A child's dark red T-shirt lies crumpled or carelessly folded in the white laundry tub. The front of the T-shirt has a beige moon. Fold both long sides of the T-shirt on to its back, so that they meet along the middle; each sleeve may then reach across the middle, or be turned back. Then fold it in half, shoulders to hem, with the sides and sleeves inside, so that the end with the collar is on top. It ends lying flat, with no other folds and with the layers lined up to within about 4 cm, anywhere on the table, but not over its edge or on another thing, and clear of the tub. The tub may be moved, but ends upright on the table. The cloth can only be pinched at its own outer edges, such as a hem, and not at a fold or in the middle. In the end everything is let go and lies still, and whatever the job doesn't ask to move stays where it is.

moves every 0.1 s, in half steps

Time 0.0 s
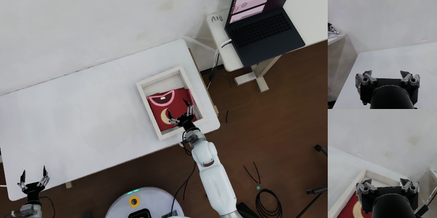C574 R510794344461535585580467550090e570765197 L340812270474536590597512523090e402775122

R487512514492484491490
R475524530485470482491
R479518544484464478485
R476516545484464478489
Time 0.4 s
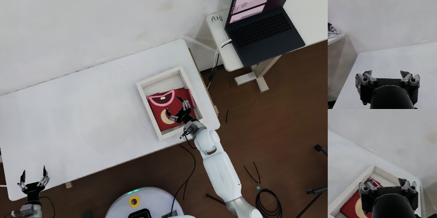C574 R505800348449549571564466569077e575759211 L340812270474536590597512523090e402775122

R480518546485464476485
R478516545486464478490
R481514549487464477485
R481514549487466477490
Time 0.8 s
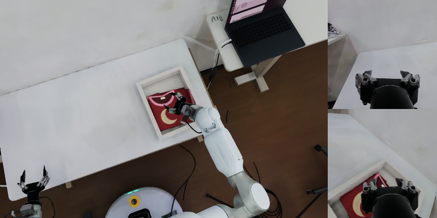C574 R500806353442563552541468585063e577751231 L340812270474536590597512523090e402775122

R478512552486466478485
R474514550486466480490
R467520554485466482485
R461528552485466482489
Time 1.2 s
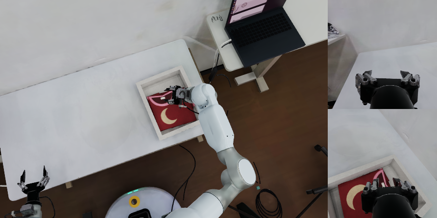C574 R496813361444579525510476597044e564750256 L340812270474536590597512523090e402775122

R457544547488472485488
R455558540491476490492
R463574521493488496495
R471578511
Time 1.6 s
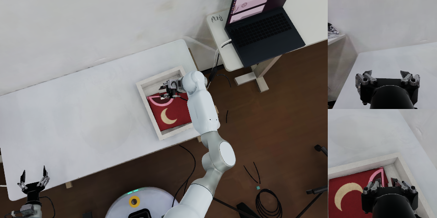C574 R490825367447583514495481598034e549751270 L340812270474536590597512523090e402775122

R485550501
R493520496
R498500499
hold
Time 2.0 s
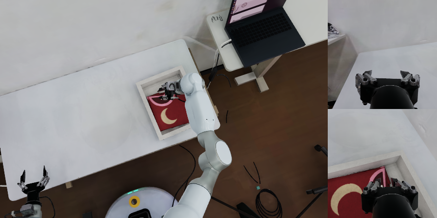C574 R489830367447584513495482598034e546753270 L340812270474536590597512523090e402775122

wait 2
R495504503
R492508504
R489512502
R487512502500498500500
R487512502
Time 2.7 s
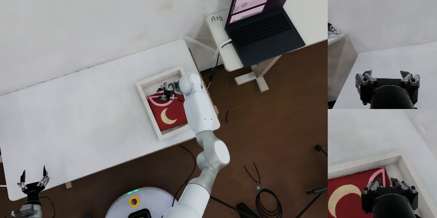C574 R487832367447584513495482598034e544753271 L340812270474536590597512523090e402775122

R489508502
R491508501
R491512501
R491514501500498500500
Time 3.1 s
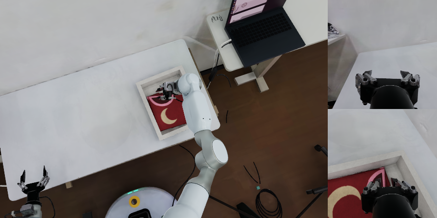C574 R486834368446584513495482598034e543754272 L340812270474536590597512523090e402775122

R489514501
R493508502
R496510501
R497512501
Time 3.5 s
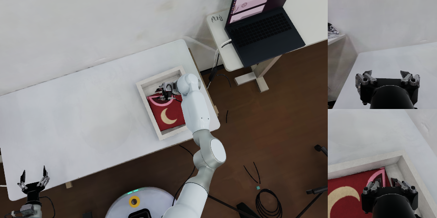C574 R485836368446583513494482598034e541754272 L340812270474536590597512523090e402775122

R498514499e498494506
R496514499e498494506
R502514501
R504510501
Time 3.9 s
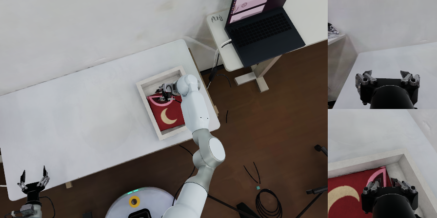C574 R485838368446583512494482598034e540753273 L340812270474536590597512523090e402775122

R498512499
R498516499
R500500500
R500500500
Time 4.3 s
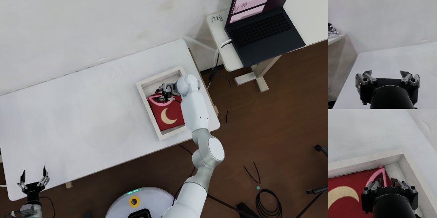C574 R485839368446583513494481598034e540753273 L340812270474536590597512523090e402775122

hold
hold
R503510499500500500466
R501516498500500500466
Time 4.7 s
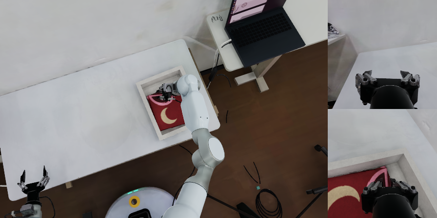C574 R485839369446583513494481598017e540753273 L340812270474536590597512523090e402775122

R501514498500500500477
R499510496498498499489
R499508496498498499489
R499508496498500499489
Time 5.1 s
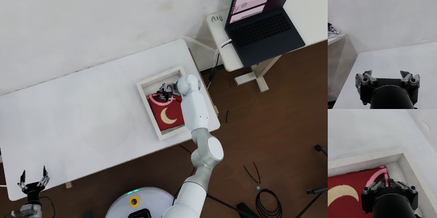C574 R485839369445583513494481598012e539753274 L340812270474536590597512523090e402775122

R499508496
R500508494
R500508494
R500506494
R499506496
R499508496
R500510494498500499509
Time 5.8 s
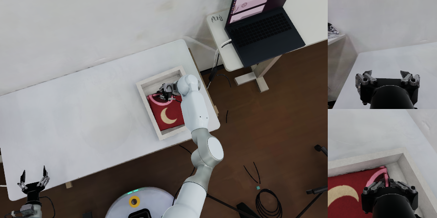C574 R485840369445583513494481598012e539753274 L340812270474536590597512523090e402775122

R499512496
R499512496
R500512494
R500510494
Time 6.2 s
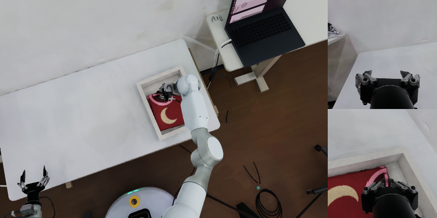C574 R485840369445583513494481598012e539753274 L340812270474536590597512523090e402775122

R500510494
R500510494
R500510494
R500510494
R500510494
R500468494 L483490488
R500426494499500502500 L466480476
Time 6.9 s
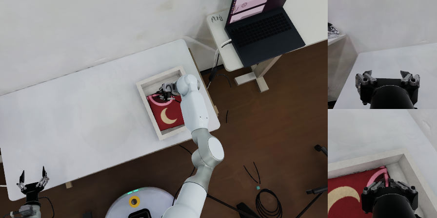C574 R484839368446583512495482598012e539753274 L339812269475536590597512523090e402775122

R500390500503498505500 L454474468e460474469
R506380506503500505500 L455476466e457470466
R501372504501500509500 L457478466
R494364504502498511500 L458476467
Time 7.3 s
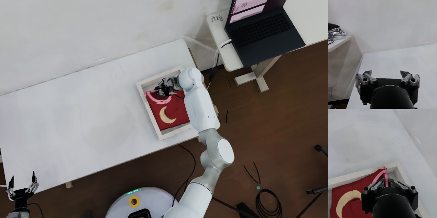C574 R483818366442581511494483598012e548749272 L330807263474536590597512523090e395771117

R492358504502498513500 L473484480
R489356502501500515500 L488496492
R489352502503500516500e534450505 L501502498
R489354501503500516500e532446506
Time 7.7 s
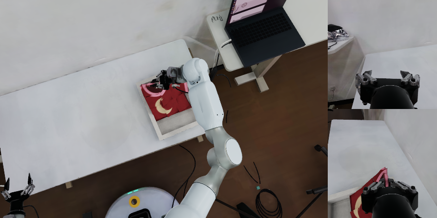C574 R480787365433574509496483599012e553741273 L327805261474536590597512523090e394769115

R496356499502500513500 Le488492492
R492356499501498515500 Le488492492
R487352500503498516500
R487352500503500516500e513444513
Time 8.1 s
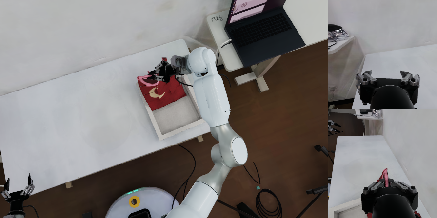C574 R477760364426566508496484599012e556733275 L327805260474536590597512523090e393769115

R488352498501500515500e515438511
R494356498502500513500
R487352502501500515500
R479354506501502517500
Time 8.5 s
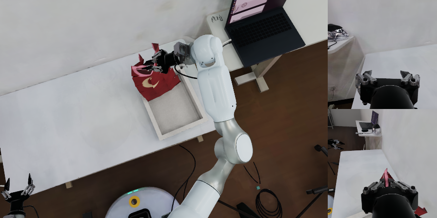C574 R474733363419558507498485599012e556723278 L327805260474536590597512523090e393769115

R464370524502512513500
R449384540502520513500
R421432560503526510500
R407472576505532504500e464486526
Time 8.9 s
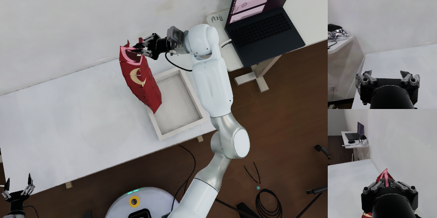C574 R466716372417552520514485598012e553717281 L327805260474536590597512523090e393769115

R402502577502534501500e458494526
R406508572501534498500
R410506567502530501500
R408506560502526501500
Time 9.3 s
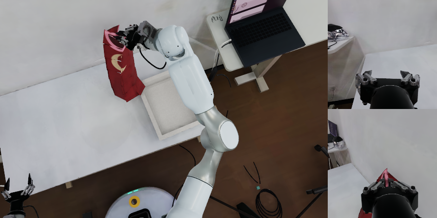C574 R446718391426551543541485590012e543714287 L327805260474536590597512523090e393769115

R431506553501524498500
R450500548501522496500
R457498540501518498500
R457498532501514498500
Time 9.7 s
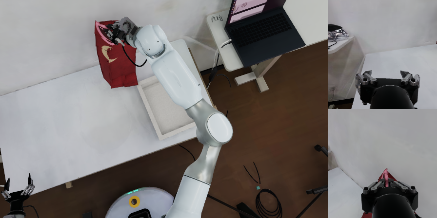C574 R437720400434552554555484582012e538704290 L327805260474536590597512523090e393769115

R473496516502506501500
R486494504
R499492502
R502494501
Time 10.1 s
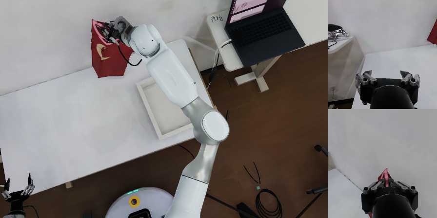C574 R434720401435552555556484581012e535702291 L327805260474536590597512523090e393769115

R500494500
R500494500
R500494500
R500494500
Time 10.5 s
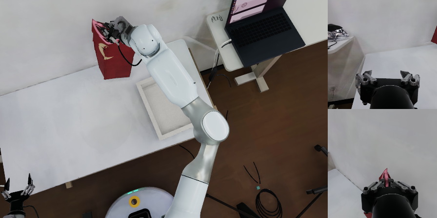C574 R434720401435552555556484581012e535702291 L327805260474536590597512523090e393769115

R500496500
hold
hold
hold
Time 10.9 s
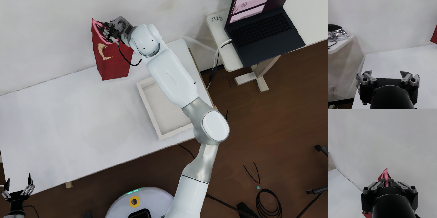C574 R434720401435552555556484581012e535702290 L327805260474536590597512523090e393769115

hold
hold
hold
hold
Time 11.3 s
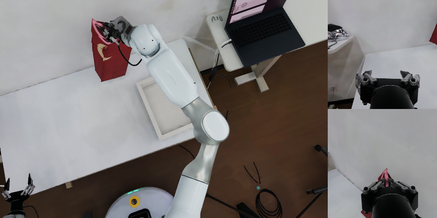C574 R434720401435552555556484581012e535702290 L327805260474536590597512523090e393769115

hold
hold
hold
hold
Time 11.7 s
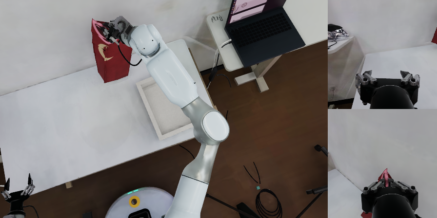C574 R434719401435552555556484581012e535702290 L327805260474536590597512523090e393769115

hold
hold
hold
hold
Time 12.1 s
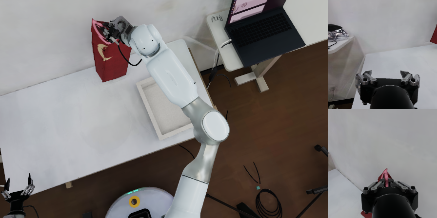C574 R434719401435552555556484581012e535702290 L327805260474536590597512523090e393769115

hold
hold
hold
hold
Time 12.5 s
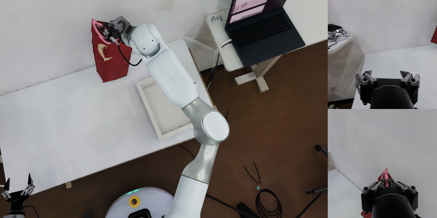C574 R434719401435552555556484581012e535702290 L327805260474536590597512523090e393769115

hold
hold
hold
hold
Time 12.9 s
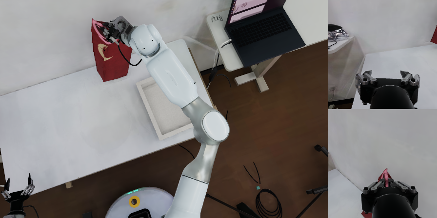C574 R434719401435552555556484581012e535702290 L327805260474536590597512523090e393769115

hold
hold
hold
hold
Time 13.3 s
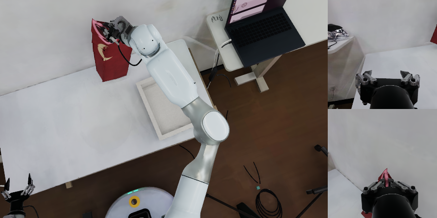C574 R434719401435552555556484581012e535702290 L327805260474536590597512523090e393769115

hold
hold
hold
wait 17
R476520458501498498500
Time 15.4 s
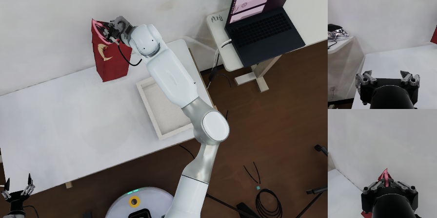C574 R434719401435551556556484581012e536703290 L327805260474536590597512523090e393769115

R450538416503496497500
R441578393504490493500
R447604400507488492500
R454616406504488493500e530524485
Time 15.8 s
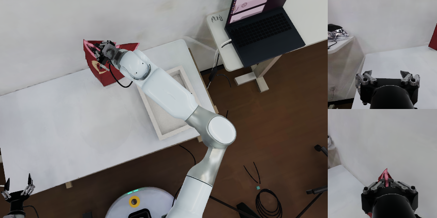C574 R422733383433550555551478583012e543708288 L327805260474536590597512523090e393769115

R450614403504488493500e523516489
R452608404507490492500
R448602398506488494500
R445602395504488493500
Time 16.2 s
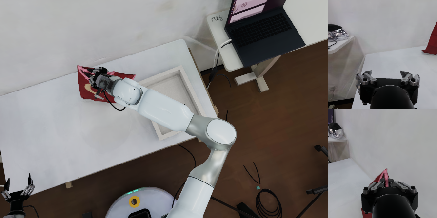C574 R413752364432550553544471585012e545713286 L327805260474536590597512523090e393769115

R446600397504490493500e488524504
R440598395504488495500e478522507
R438600390504486493500
R439600393506488494500
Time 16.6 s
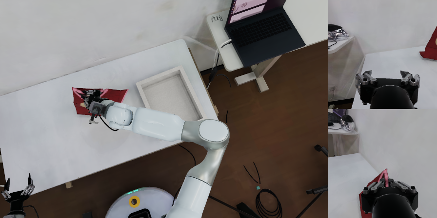C574 R404767349430550552539466586012e542717287 L327805260474536590597512523090e393769115

R436600390504488493500
R437600388504486493500
R437596388504486495500
R437600388504488495500
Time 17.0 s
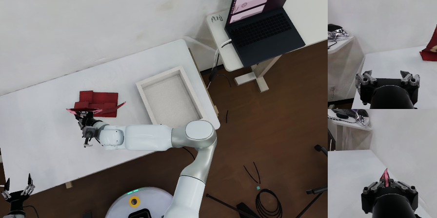C574 R393785329429550549532460586012e534726288 L327805260474536590597512523090e393769115

R437598388504488493500
R435600385504486493500
R437598388506486496500
R439598388506488496500
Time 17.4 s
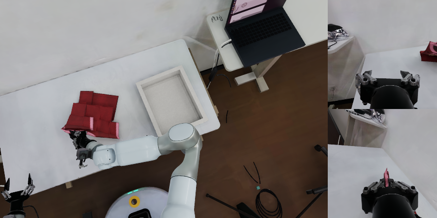C574 R380805308427550547524454586012e519739288 L327805260474536590597512523090e393769115

R439598387504488493500
R439590388504488493500
R439584393504488495500
R442572398503490497500
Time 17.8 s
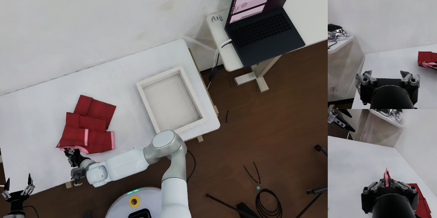C574 R369821289426550544517450585012e505750283 L327805260474536590597512523090e393769115

R445562401503492497500
R448556404503492497500
R447554406503492497500
R467534440501494496500
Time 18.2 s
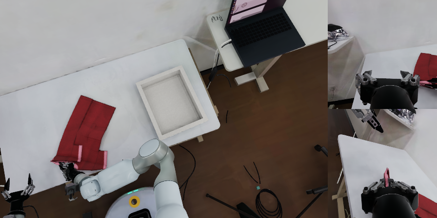C574 R360831273425551542512448585012e493758277 L327805260474536590597512523090e393769115

R485512470
R497500495
hold
hold
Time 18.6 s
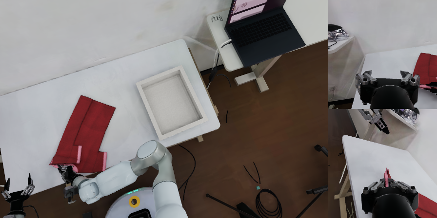C574 R359832271425551542511448585012e491759276 L327805260474536590597512523090e393769115

hold
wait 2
R498500499500500500524
R498500499500500500524
R500502500500500500518
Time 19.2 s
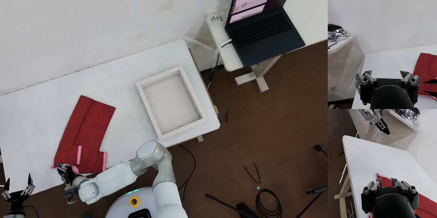C574 R359832271425551541511448585031e491759276 L327805260474536590597512523090e393769115

R500502500500500500505
hold
hold
hold
